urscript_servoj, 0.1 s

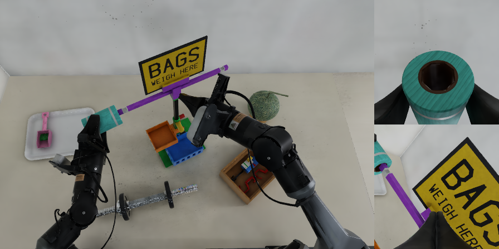R joints 34 80 -93 30 35 -71, 332 -12 485, 64 72 -26, 67 -35 66, 0. L joints -37 55 -36 -69 -37 -26, 320 216 375, 100 -5 -1, 1 0 100, 54. Camera -2 -7 1046, 43 -1 -90, -2 -100 0
servoj([0.5858, 1.3878, -1.6190, 0.5186, 0.6154, -1.2320]) # right
rq_move(255) # right
servoj([-0.6460, 0.9594, -0.6261, -1.2115, -0.6468, -0.4491]) # left
rq_move(124) # left

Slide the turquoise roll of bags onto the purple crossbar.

servoj([-0.6094, 0.9142, -0.5941, -1.1858, -0.6098, -0.4693]) # left
rq_move(223) # left
